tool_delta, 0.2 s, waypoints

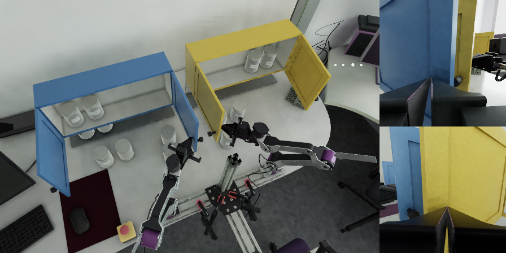R 162 1024 646, -93 0 36, 36 0 93, 0. L 15 1026 574, 45 0 89, 89 -1 -45, 0. Camera 1273, 1 85 53, 100 -1 0

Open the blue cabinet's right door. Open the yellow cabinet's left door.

R503522478498502499500 L501475479503501500500
